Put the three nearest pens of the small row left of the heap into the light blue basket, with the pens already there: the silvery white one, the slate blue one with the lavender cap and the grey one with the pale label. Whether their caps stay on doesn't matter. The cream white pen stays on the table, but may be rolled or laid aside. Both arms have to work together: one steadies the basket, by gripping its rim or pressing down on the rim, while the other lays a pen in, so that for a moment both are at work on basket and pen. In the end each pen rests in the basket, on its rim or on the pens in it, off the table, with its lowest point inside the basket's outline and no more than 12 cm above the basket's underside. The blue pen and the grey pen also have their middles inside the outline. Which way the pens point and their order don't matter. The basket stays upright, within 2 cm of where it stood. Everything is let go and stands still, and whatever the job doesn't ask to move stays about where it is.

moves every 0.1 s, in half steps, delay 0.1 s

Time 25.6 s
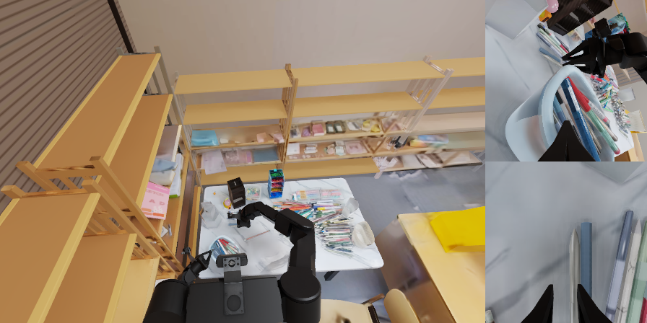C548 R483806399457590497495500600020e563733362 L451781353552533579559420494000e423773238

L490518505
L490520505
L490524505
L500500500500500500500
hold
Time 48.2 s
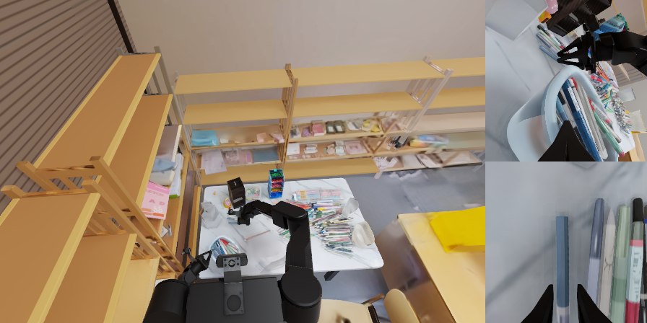C548 R484811406457590502505500600020e555722369 L451782354552532579559420493000e423773238

R500514500
R502514500
R502514500
R500500500
R500500500500500500500
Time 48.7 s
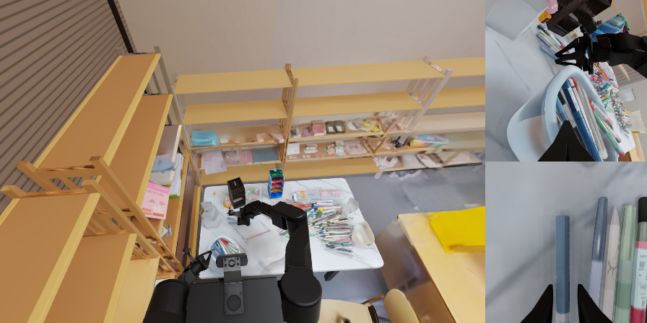C548 R483812406456590502504500600021e554723369 L451782354552532579559420493000e423773238

R498498500
hold
hold
hold
R502498500500500500486
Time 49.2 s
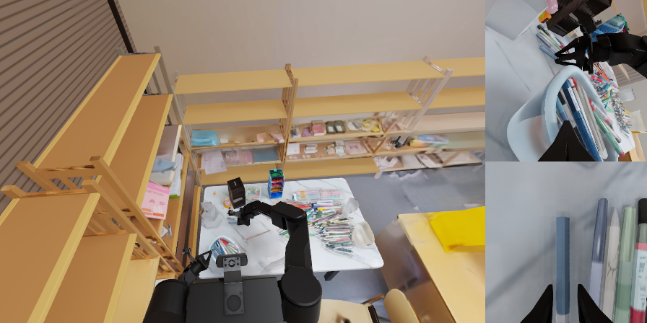C548 R483812406456590501504500600021e553723369 L451782354552532579559420493000e423773238

R502498500500500500486
R502498500500500500494
R502498500500500500495
R499454488500510500495
R495410478500518498490
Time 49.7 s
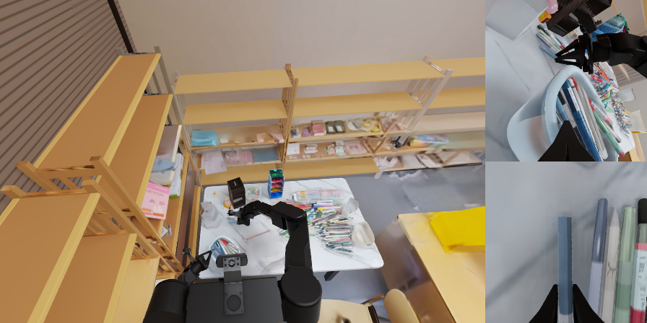C548 R484812406458591503507500600012e555723369 L451782354552532579559420493000e423773238

R487384451498516504490
R471372448502520506490
R458378427502520506490
R457390411500518506490
R460400403500520506490
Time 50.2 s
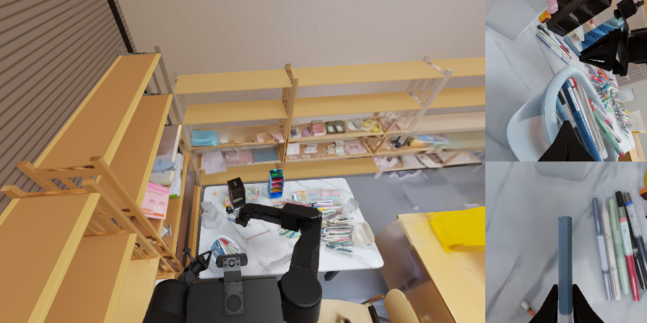C548 R483791396465593512532500595012e568719366 L451782354552532579559420493000e423773238

R462406400500522506490e511516491
R464432400500518506490e496528492
R464462404500514506490
R467478412498512504490
R468478436
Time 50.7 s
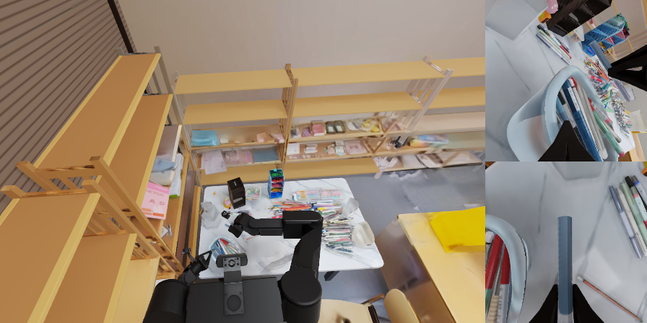C548 R479777377470593521556500583012e569722365 L451782354552532579559420493000e423773238

R475490444498500502490
R487500457500508500490
R479502451498502502490
R483502453498500502490
R488498467500502502490
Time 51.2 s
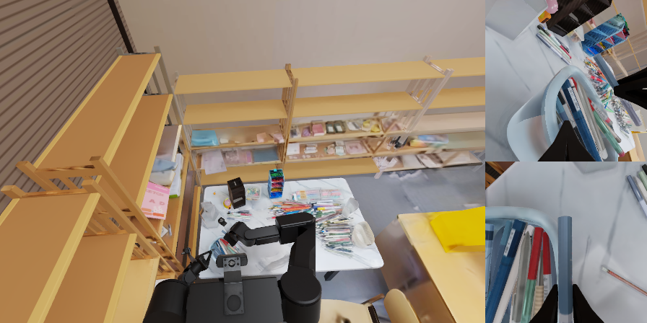C548 R475776368472593522562500578012e563726366 L451782354552532579559420493000e423773238

R490498469e477492511
R488498471500498502490e475488511
R489494475500498498490
R485486483502500502490
R487490483502500502490
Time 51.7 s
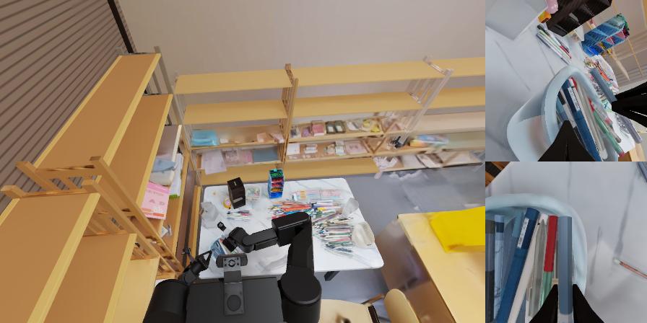C548 R475778362474594522566501576012e558727367 L451782354552532579559420493000e423773238

R493492488
R493494490
R492492494
R494492494
R494492494
R494492494
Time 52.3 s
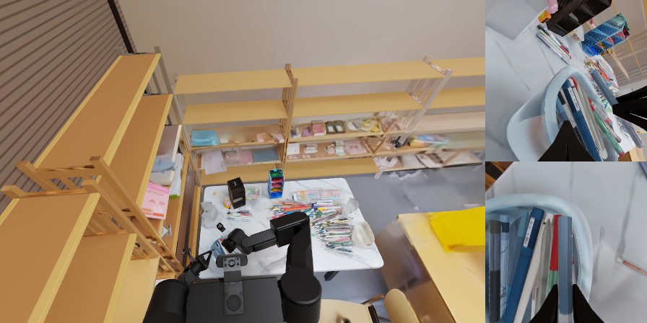C548 R474778361474594523566500575012e557727367 L451782354552532579559420493000e423773238

R494492496
R496494500
R498496502
R500496502
hold
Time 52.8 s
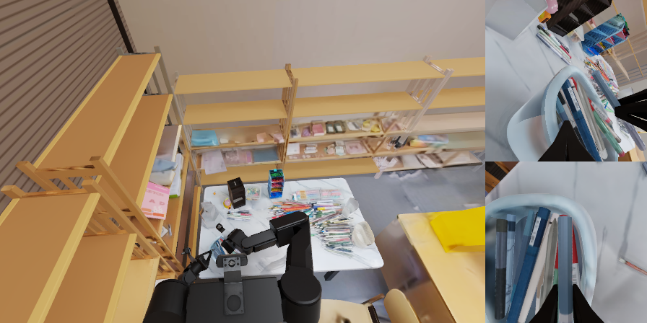C548 R473777360473594522565501576012e556727367 L451782354552532579559420493000e423773238

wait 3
R500506502
R498512502
R500516502
R500520500498504498490
R500526500
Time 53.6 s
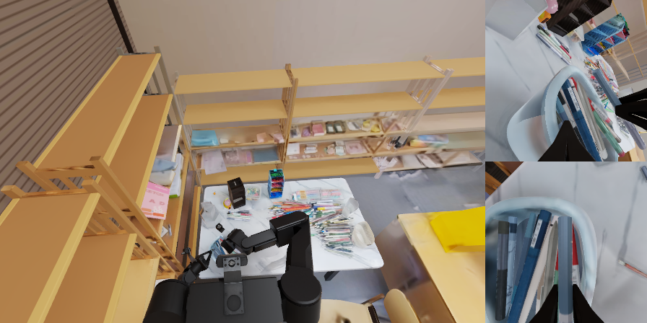C548 R473777360472593523565501576012e556727367 L451782354552532579559420493000e423773238

R500528500
R504528502
R504528504e500506498
R504528504
R506528502
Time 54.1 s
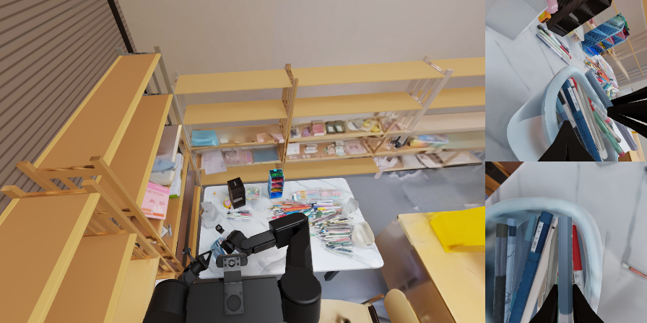C548 R472780360471593524565501576012e555728367 L451782354552532579559420493000e423773238

R504526506
R504528502
R506526500
R506518502
R506518502
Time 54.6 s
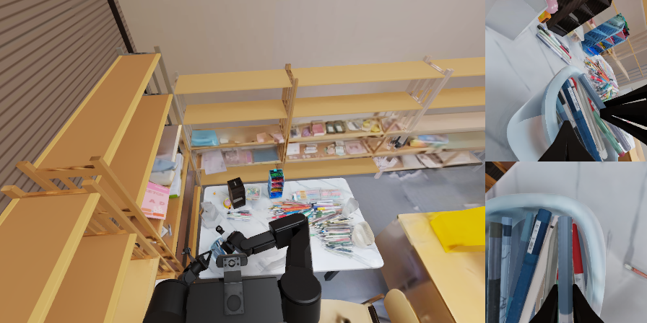C548 R472782360472593524565501576012e555729366 L451782354552532579559420493000e423773238

R506518502
R506518502
R500500500500500500490
R500500500500500500490
hold
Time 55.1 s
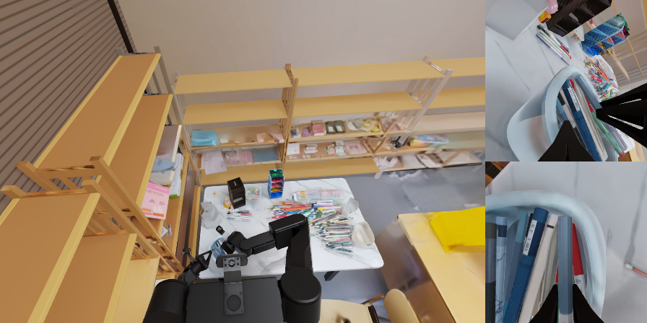C548 R472783360473593524566500575012e555730366 L451782354552532579559420493000e423773238

hold
R500500500500500500514
R500500500500500500507
R500500500500500500505
hold
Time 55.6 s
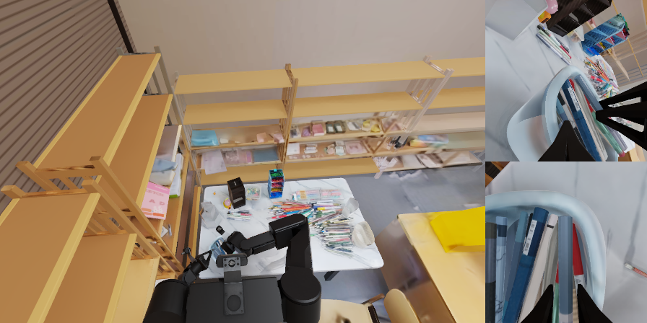C548 R472783360473593523566500575020e556729366 L451782354552532579559420493000e423773238

R504468526500494500500
R509436555500486502500
R514444593508488504500
R523478610510490505500
R527514590502490500500
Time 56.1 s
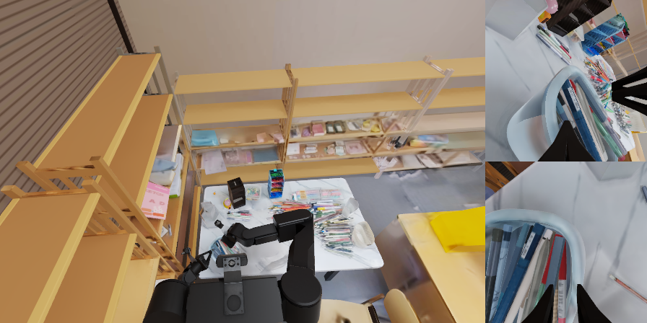C548 R472777367468593519553501585019e561722368 L451782354552532579559420493000e423773238

R527518590502492500500
R524514596504492502500
R524510600506492502500
R528512600506492500500
R528512600504492500500
